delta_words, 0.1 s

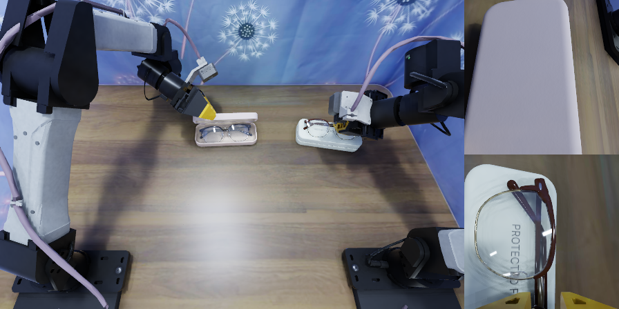R 257 425 327, -45 79 43, 11 -42 90, 14. L -48 432 352, 82 38 -43, 3 -77 -63, 91. Camera 498, 0 87 48, 100 0 0

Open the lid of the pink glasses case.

R left 2 down 15 away 4 tipnear 1 ccw 1 close 1 L open 1
